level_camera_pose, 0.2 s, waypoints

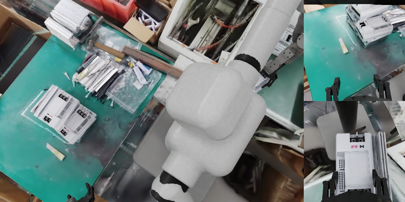R 463 1194 376, -46 81 -36, -61 0 79, 67. L -275 1130 -86, -43 58 69, 83 -4 55, 72. Camera 1414, 0 97 23, 100 0 0
R616798344454581464439500579067 L431783228457558569583496555072

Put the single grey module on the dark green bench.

R622803347454581464439500579026
